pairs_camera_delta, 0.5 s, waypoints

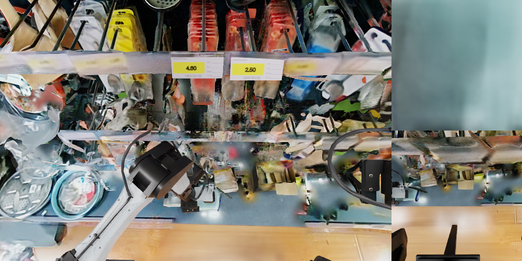R 326 77 414, 2 0 100, 100 0 -2, 98. L -4 292 985, 27 48 83, 2 86 -51, 74. Camera 1131, -2 -48 -88

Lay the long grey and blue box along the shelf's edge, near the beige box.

L: position x=+90 y=+8 z=-6 rotation rx=+2.3 ry=+0.9 rz=-0.4 grip=-41
